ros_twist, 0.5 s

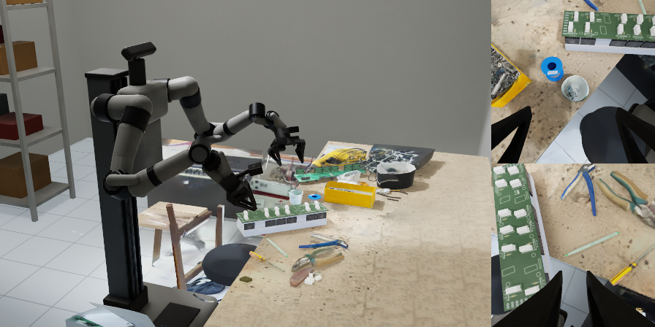R 501 -211 135, 59 29 -75, 38 -92 -6, 25. L 514 187 149, 46 -53 -71, -76 -65 0, 89. Camera 1003 -1653 833, -32 88 -34, 94 34 0

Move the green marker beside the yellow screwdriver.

right_twist: {linear: {x: 0.028, y: 0.003, z: -0.026}, angular: {x: 0.11, y: 0.07, z: -0.37}}
right_gripper: {position: 0.026}
left_twist: {linear: {x: 0.000, y: 0.000, z: 0.000}, angular: {x: 0.00, y: 0.00, z: 0.00}}
left_gripper: {position: 0.089}
